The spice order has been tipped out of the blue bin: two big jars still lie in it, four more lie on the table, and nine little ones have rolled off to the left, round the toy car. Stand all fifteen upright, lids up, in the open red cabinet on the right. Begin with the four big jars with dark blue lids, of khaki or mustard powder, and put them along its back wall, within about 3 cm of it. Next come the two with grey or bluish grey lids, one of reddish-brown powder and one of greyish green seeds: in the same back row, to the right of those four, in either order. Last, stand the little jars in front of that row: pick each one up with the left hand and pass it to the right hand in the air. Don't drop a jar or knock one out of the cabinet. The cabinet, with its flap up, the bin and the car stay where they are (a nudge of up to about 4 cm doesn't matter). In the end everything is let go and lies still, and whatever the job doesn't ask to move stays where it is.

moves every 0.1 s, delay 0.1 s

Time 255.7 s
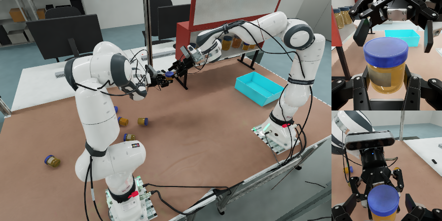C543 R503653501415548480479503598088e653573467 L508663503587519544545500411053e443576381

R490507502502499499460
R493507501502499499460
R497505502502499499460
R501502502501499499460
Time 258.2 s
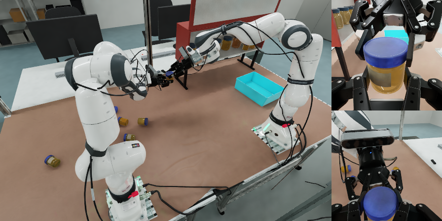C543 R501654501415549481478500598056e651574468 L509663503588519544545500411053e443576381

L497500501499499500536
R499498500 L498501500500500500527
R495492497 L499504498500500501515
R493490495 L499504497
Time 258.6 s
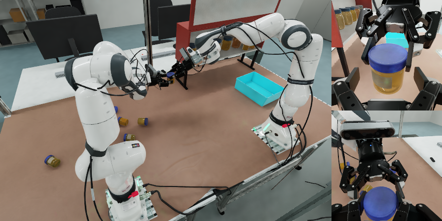C543 R503657502415550482479499598056e651574468 L508662504587519545546499411088e443576381

R493490495 L500504497
R494491495 L500504497
R495494496 L500504497
R497497498 L500504497
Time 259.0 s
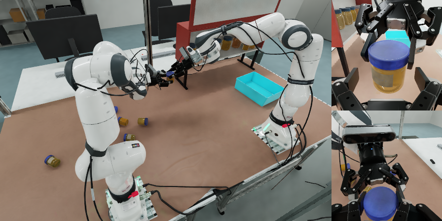C543 R502654501415549482478499598056e651574468 L508662504587519545546499411088e443576381

L500504497
L500503497
L500502498
R510497503 L495500497
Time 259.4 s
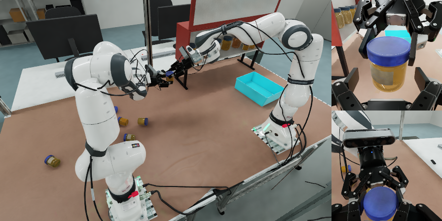C543 R502654501415549481478500598056e652574468 L508663503587519545546499411088e443576381

R519492506 L491498495
R539489516499502499490 L480496489
R557488524500504497490 L472493484
R576493537500509494490 L461496475501502506500
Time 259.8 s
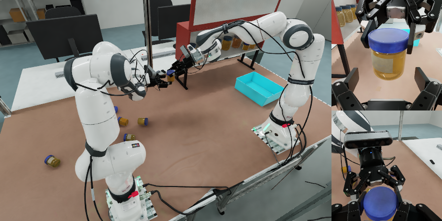C543 R505652504414548482480501598056e654573467 L506664503587520545546499411088e442576380

R588499545500513492490 L454500470500503512500
R594505550500516491490 L456512468498505522500
R595510551501517490490 L461520468496506529500
R594512553501518490490 L466529471494507533500
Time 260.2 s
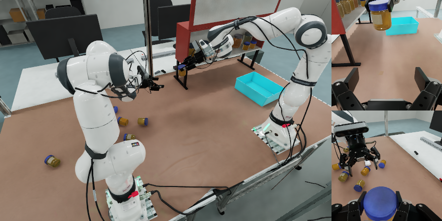C543 R529650521415552495497504600056e667567462 L490669495584536540540507409088e442572374

R593513554502520490490 L468533474494507535500
R591512554502520491490 L468538474494509536500
R590510554502521492490 L466542474494509536500
R589508554502521493490 L464543473493510535500
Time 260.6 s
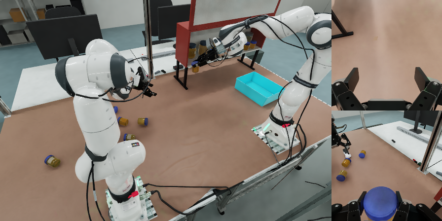C543 R554654539420558514519504598056e677565456 L479681487568568529526514405088e444570370

R588506555502521494490 L463543471493511535500
R587505555502521495490 L463538471493512535500
R586504556502521495490 L464533471494512534500
R586503556503522496490 L466527472494513534500
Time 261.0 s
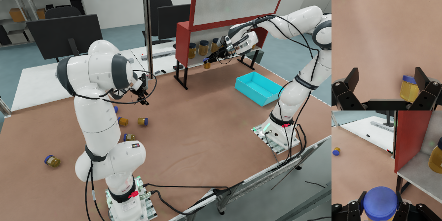C543 R575655555426560530539503592056e682564454 L468693479544588516509513401088e446570369

R585501556503522497490 L467524472493513533500
R584500555503522498490 L471530474493512530500
R583499555503522500490 L475538478494511526500
R583498555504521500490 L484543485496507517500
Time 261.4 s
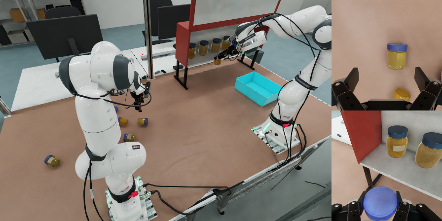C543 R603656576438561549563502578056e685564454 L456704469509600502488503401088e447571371

R583498556505521500490 L492546494498504510500
R583496558505520500490 L498535500499502504500
R583497560505520499490 L500523504
R583499563505520499490 L501510506
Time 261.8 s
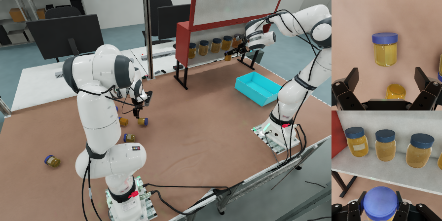C543 R628655590448557564579503562056e686564456 L454715466501600499484499401088e446573375

R583502564505519498490 L502502507
R583504566505519497490 L502499508
R583505567505519497490 L502499508
R580506571506518498490 L502499507
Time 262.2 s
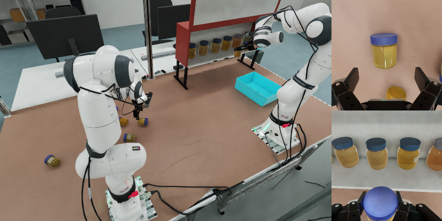C543 R650653604459553574589503546056e686565461 L454716466501600499483499401088e446573376

R578506574506517498490 L501500505
R560508584505514498490 L501501504
R542511592504511497490 L500502502
R516515593503506496490 L500503501
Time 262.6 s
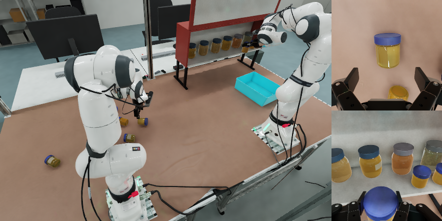C543 R673652626473547584596504529056e682569476 L454715467500600500484500401088e446573376

R497519591501503496490 L500503500
R490521578500502497490 L500502500
R490520565499501496490
R496515543499500495490
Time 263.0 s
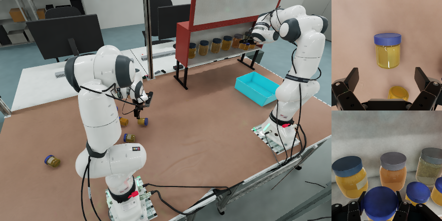C543 R671656648475545585596504526056e677577493 L454716467500600500484500401088e446574377

R501509526499500495490
R506504513499500495490
R508502506499500495490
R508502504499500495490
